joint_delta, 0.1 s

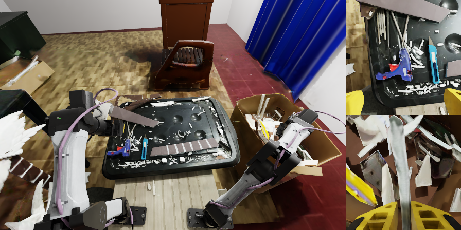R joints -49 128 117 -45 -1 -10, 370 -624 78, 37 -41 -83, -65 -76 8, 12. L joints 14 77 98 -83 7 11, 276 243 253, 49 0 -87, 2 -100 1, 79. Camera -58 -45 754, 64 3 -77, 3 -100 -2

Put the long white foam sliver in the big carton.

R469557528627509579495 L500500500500500500501
